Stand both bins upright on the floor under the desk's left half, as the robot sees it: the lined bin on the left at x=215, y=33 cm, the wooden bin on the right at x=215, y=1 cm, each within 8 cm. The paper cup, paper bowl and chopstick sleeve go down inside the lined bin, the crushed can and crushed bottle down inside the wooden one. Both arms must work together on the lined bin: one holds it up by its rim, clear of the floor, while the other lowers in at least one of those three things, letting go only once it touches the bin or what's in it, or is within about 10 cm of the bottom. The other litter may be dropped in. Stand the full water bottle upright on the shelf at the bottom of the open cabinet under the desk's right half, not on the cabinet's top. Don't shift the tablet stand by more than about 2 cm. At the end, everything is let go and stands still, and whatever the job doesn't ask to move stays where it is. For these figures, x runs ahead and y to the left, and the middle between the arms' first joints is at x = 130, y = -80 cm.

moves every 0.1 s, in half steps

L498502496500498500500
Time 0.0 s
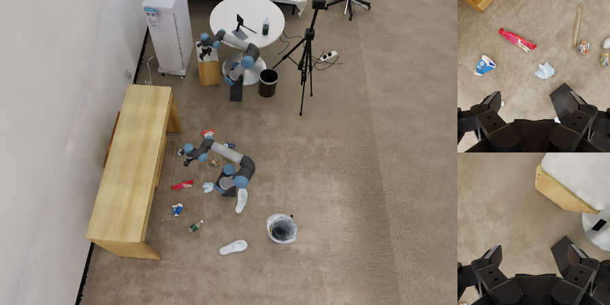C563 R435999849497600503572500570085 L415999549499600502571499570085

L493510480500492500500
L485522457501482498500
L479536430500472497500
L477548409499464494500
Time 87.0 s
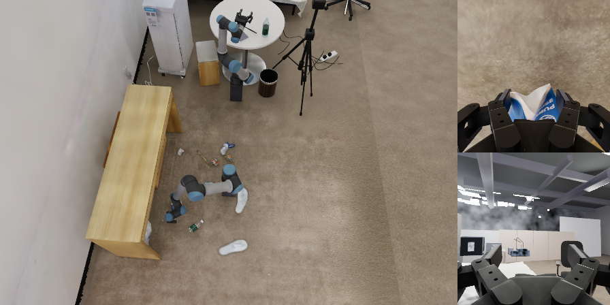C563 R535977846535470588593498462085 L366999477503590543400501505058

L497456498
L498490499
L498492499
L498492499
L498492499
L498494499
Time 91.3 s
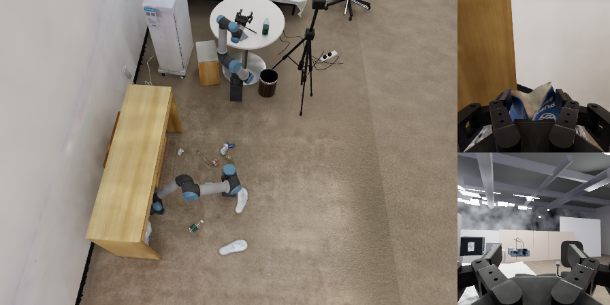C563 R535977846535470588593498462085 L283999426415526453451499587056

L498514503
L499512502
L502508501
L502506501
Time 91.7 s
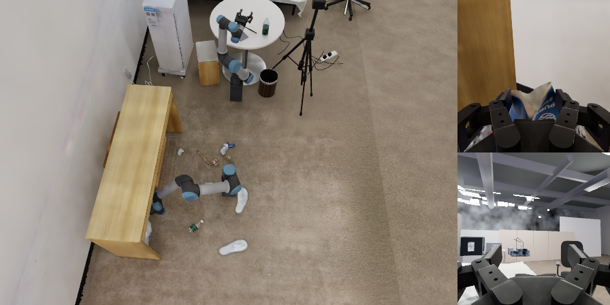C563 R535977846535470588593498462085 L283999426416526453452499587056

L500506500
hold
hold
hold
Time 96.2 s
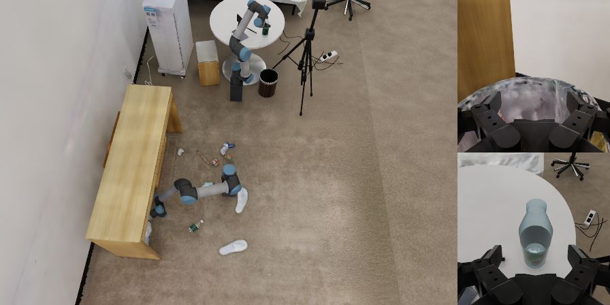C563 R581999885529567568592500460085 L283999426415526453451500587085

R509520522
R507516518
R507516518
R509516519500502500500
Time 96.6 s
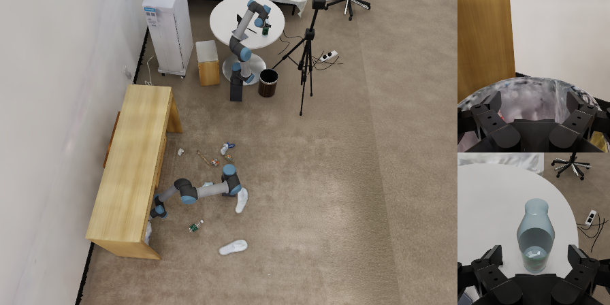C563 R583999888529567568592500460085 L283999426415526453451500587085

R509518522
R507518520
R507516518
R507514515
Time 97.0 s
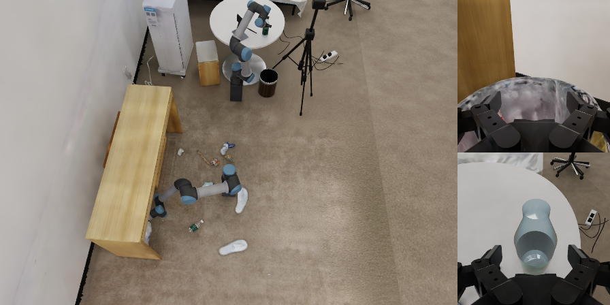C563 R585999892530567568591500459085 L283999426415526453451500587085

R505510511
R503510512
R505510511
R505510511
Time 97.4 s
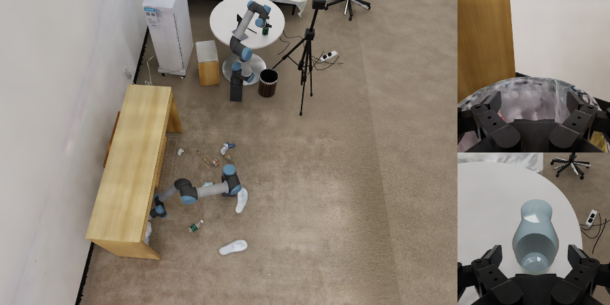C563 R586999894530567568591500459085 L283999426415526453451500587085

R505510511
R503508510
R503508510
R502506507
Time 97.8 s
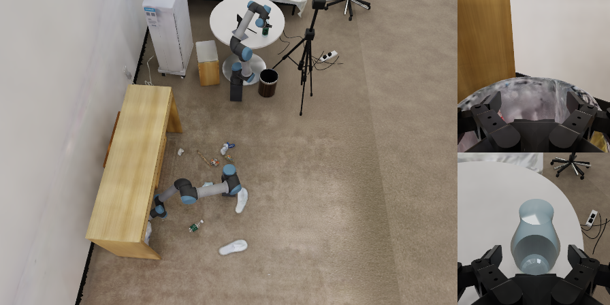C563 R586999895530567568591500459085 L283999426415526453451500587085

R502506507
R502506507
R502506507
R502506507
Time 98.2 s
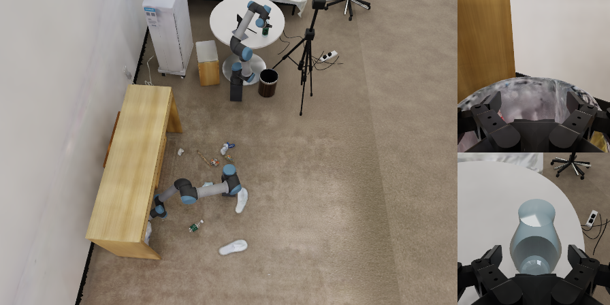C563 R587999896530567568591500459085 L283999426415526453451500587085

R502504507
R502504507
R502504507
R502504504
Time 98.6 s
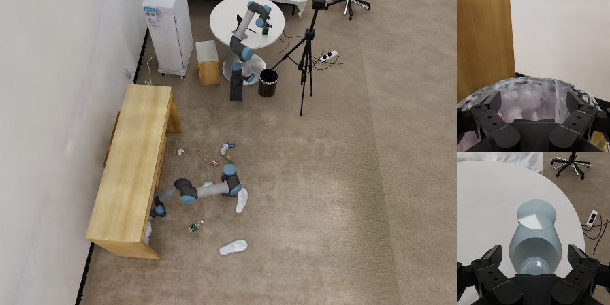C563 R587999897530567568591500459085 L283999426415526453451500587085

R502504504
R502504504
R501504506
R501504506
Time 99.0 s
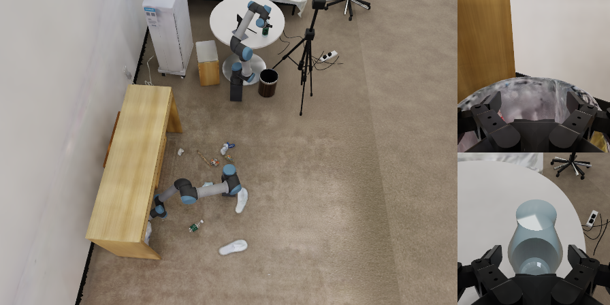C563 R588999898530567568591500459085 L283999426415526453451500587085

R502504507
R504504505
R502504504
hold
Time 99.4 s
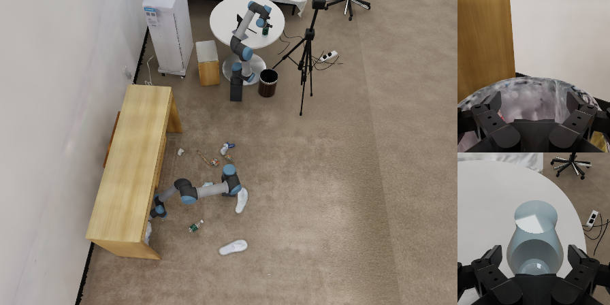C563 R588999899530567568591500459085 L283999426415526453451500587085

hold
hold
hold
R499500502499500502460
R499500502499500502460
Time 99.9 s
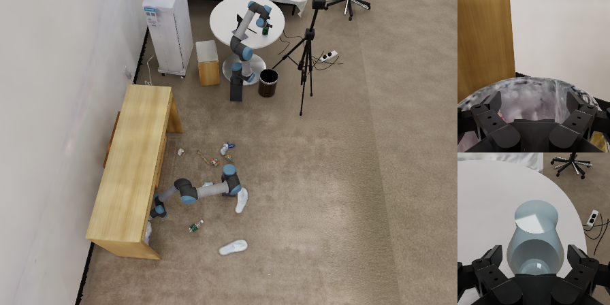C563 R588999899530567568591500459077 L283999426415526453451500587085

R500500500500500500460
R500500500500500500460
R500500500500500500460
R500500500500500500460
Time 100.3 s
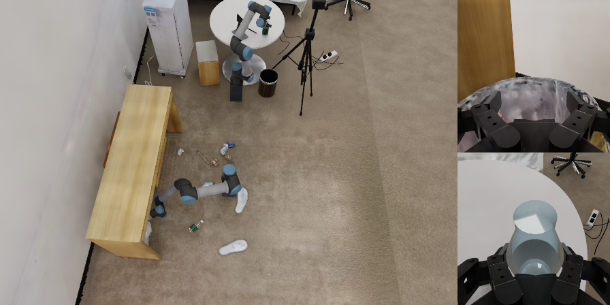C563 R588999899530567568591500459060 L283999426415526453451500587085

R500500500500500500460
hold
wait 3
R500484500
R500470500
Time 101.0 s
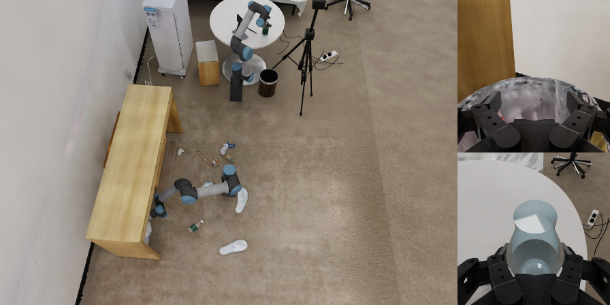C563 R588999899530567568591500459060 L283999426415526453451500587085

R500444500
R500428500
R500446500
R500476500
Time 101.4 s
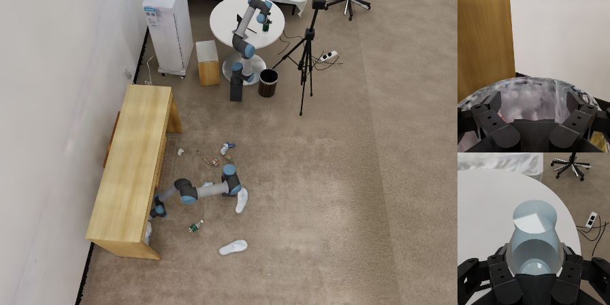C563 R588999899530568568591501459060 L283999426415526453451500587085

hold
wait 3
R505500496500502500490
R520500483501508498490
R543500462501520498490
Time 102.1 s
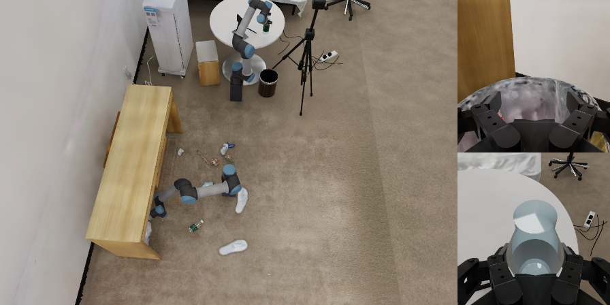C563 R590999897532567567590500457060 L283999426415526453451500587085

R566498437501532498490
R582498412501542498490
R593498387502548497490
R595498361502556497490
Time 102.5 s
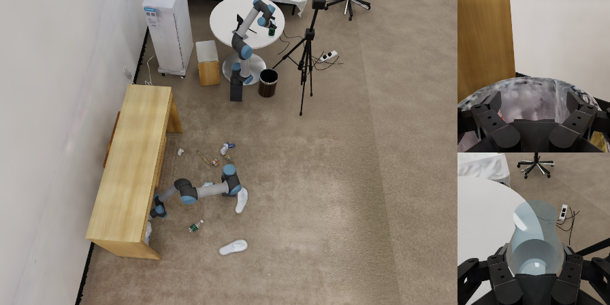C563 R605999880549566557576500435060 L283999426415526453451500587085

R592498337502562497490
R584498314502566494490
R571498294502570494490
R552498280502572494490
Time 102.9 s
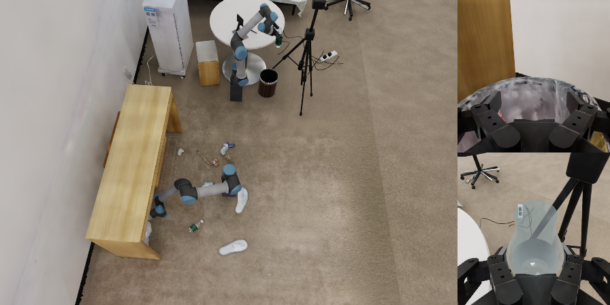C563 R618999851568564536547499412060 L283999426415526453451500587085

R529498271501572496490
R506498269502570494490
R484496272502568494490
R462496281500566493490
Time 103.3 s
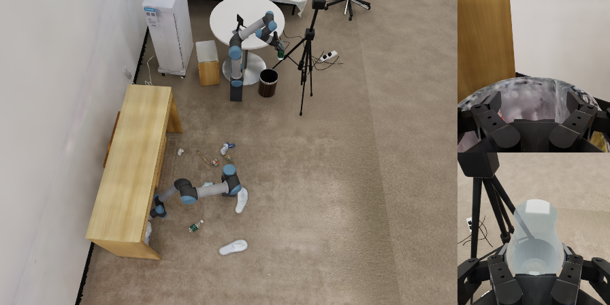C563 R620999809579561503504499400060 L283999426415526453451500587085

R446498299499560494490
R435498321498554496490
R434498350500548497490
R438498378500540497490
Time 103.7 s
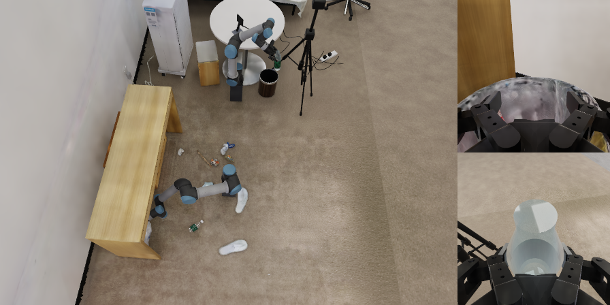C563 R608999773576558472466499406060 L283999426415526453451500587085

R449498411500530497490
R469500445500518497490
R485500477500508500490
R498500493
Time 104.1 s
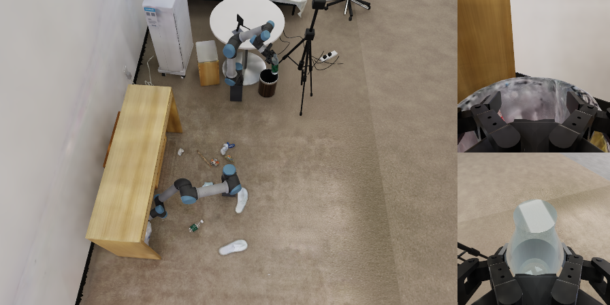C563 R603999763573558464456499410060 L283999426415526453452500587085

hold
hold
hold
R500512480500506500490
R494548431503522502490
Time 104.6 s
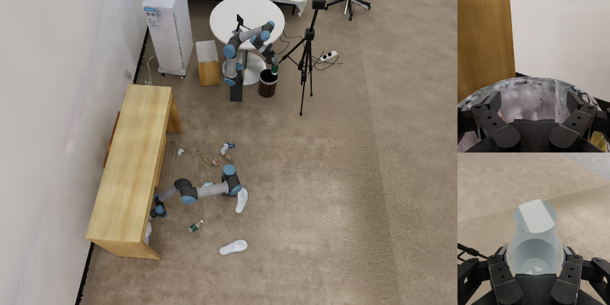C563 R602999761572558462454499411060 L283999426415526453452500587085

R476602361508546503490
R440660295511570505490
R385710254511588505490
R407648335506560505490
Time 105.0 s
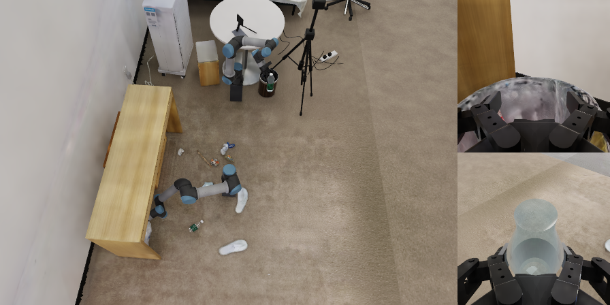C563 R590999726549563439421502438060 L283999426415526453452500587085

R361668341508566503490
R298704339508578503490
R316682362508570503490
R286680403505570504490
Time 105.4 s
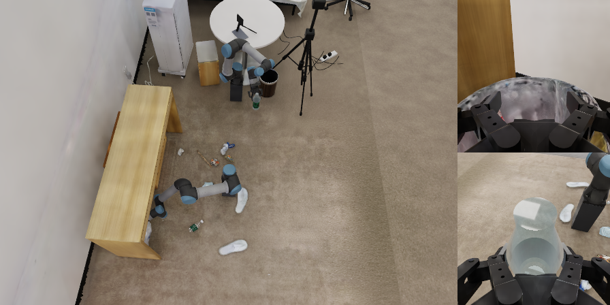C563 R560999700519566427403502477060 L283999426415526453452500587085

R250694435503576502490
R275670449503566502490
R289646489502558501490
R295636516502556501490
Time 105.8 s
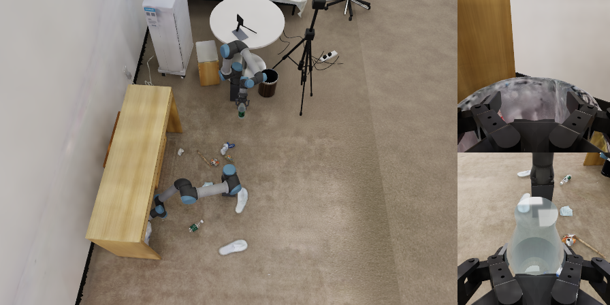C563 R519999693488567427401501517060 L283999426415526453452500587085

R320620519502548501490
R373582528499534502490
R419552522499522502490
R433542520500518503490
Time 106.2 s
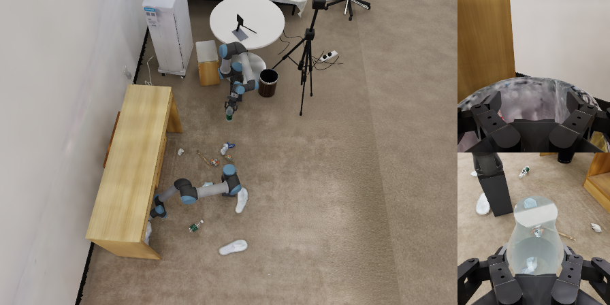C563 R495999698471567431408500539060 L283999426415526453452500587085

R484510505
hold
hold
hold
L498498509500502497500
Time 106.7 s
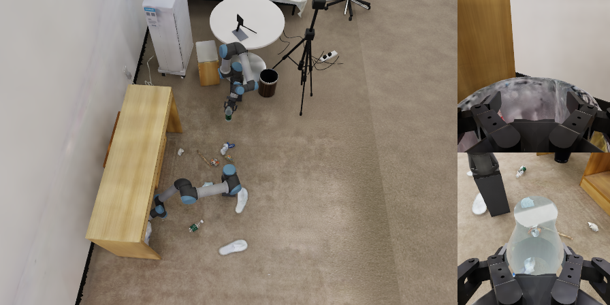C563 R494999698470567432408500540060 L283999426415526453452500587085

L494492535500510497500
L490482577501518496500
L490466619501528496500
L494454657500536493500
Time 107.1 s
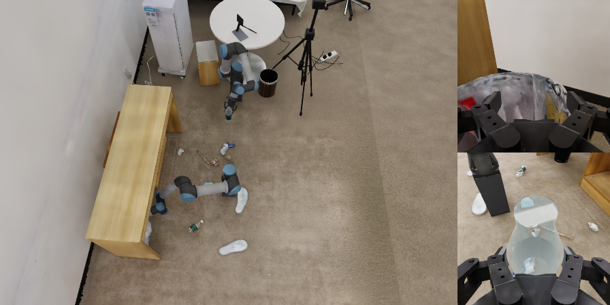C563 R494999698470567432408499540060 L282999441411530464463501593085

L506444688500544493500
L524440714502548491500
L547434730503552492500
L571432741503556492500
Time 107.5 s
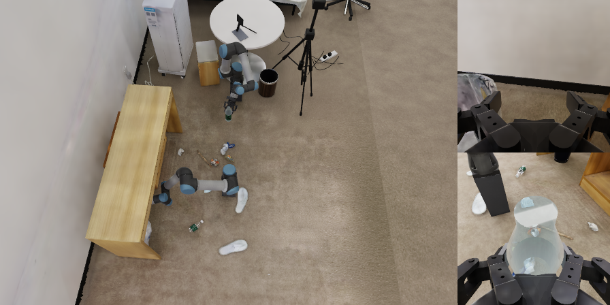C563 R494999698470567432408499540060 L287999481407536493493501600085

L596428741502558494500
L621428738502560494500
L643432724504558495500
L659434706504556495500
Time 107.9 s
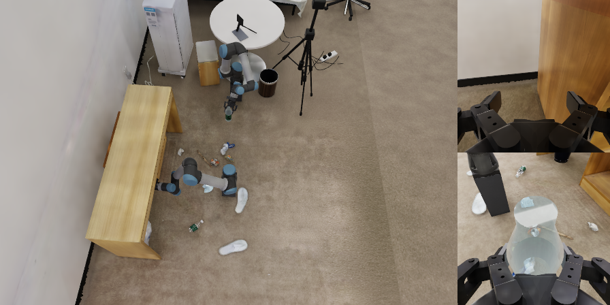C563 R494999698470567432408499540060 L310999523413541528530498595085

L666438683505552496500
L664444658505546496500
L653450630505540496500
L633458600504534498500
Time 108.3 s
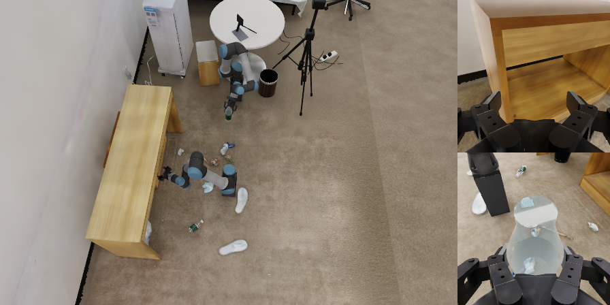C563 R494999698470567432408499540060 L339999551427543553556493583085

L602466570503526500500
L564476542502516501500
L527482517500506503500
L508486503
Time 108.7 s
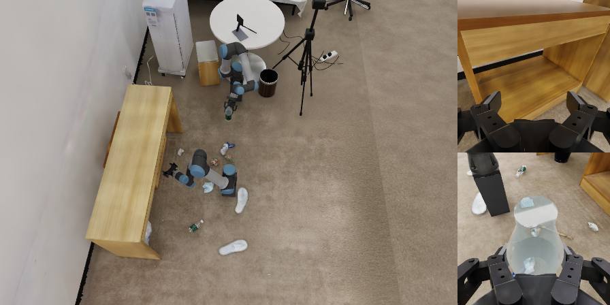C563 R494999698470567432408499540060 L350999558432543560563492577085

L501488498
L500490500
L500490500
L500490500
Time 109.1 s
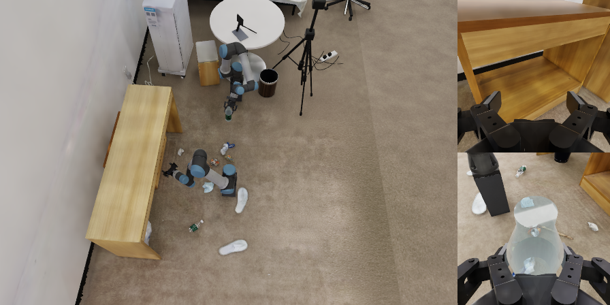C563 R494999698470567432408499540060 L350999559432542560563492577085

L501494498
L500496500
hold
L501498513500502500500
